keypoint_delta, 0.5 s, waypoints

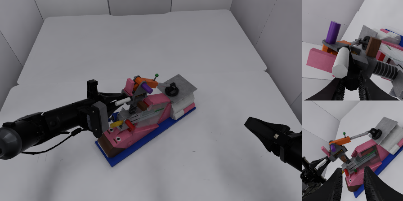R 216 367 235, -55 28 79, 65 74 19, 25. L -91 451 374, 73 29 62, 0 91 -42, 16. Camera 688, 0 77 64, 100 0 0

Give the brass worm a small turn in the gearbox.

R500500500503504501497497499 L499501499501511493501485505
